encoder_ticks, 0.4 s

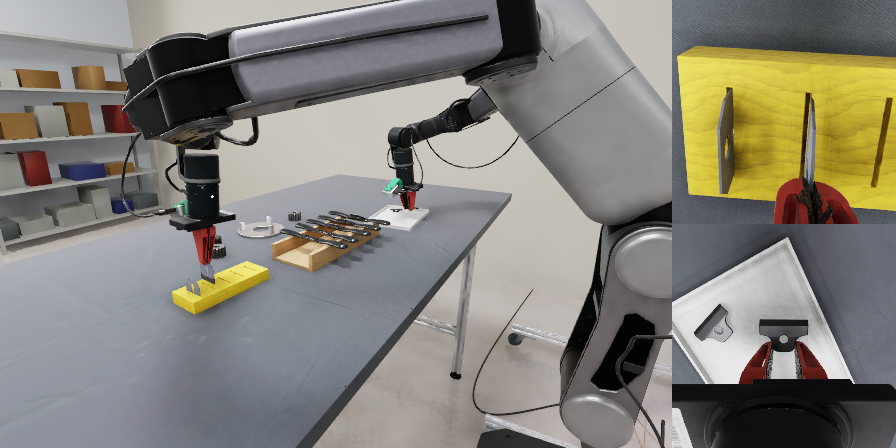R joints 17 117 -56 -24 -89 -2, 308 -392 41, -8 -17 -98, -91 41 0, 22. L joints -26 134 -81 16 82 -49, 454 327 81, 2 6 -100, -12 -99 -6, 1. Camera -85 760 353, 48 -82 -30, -86 -51 0
2236,3376,1415,1780,1032,2021,22,1747,3575,1127,2226,2984,1494,1

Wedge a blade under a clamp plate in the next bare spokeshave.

2239,3375,1416,1783,1029,2025,6,1743,3571,1130,2222,2989,1487,0
